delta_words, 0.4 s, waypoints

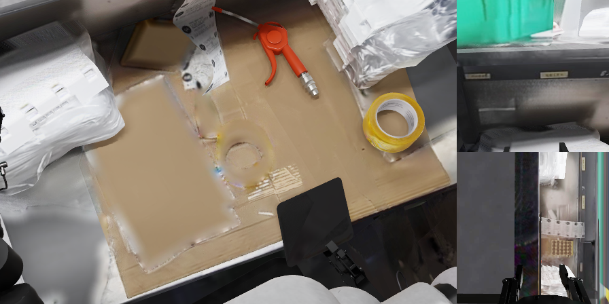R 193 1050 148, -63 0 78, 0 -100 0, 51. L -404 790 318, -34 27 90, 94 2 35, 70. Camera 1052, 0 95 31, 100 0 0

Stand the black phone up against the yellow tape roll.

R left 7 up 3 away 15 tipaway 0 close 1
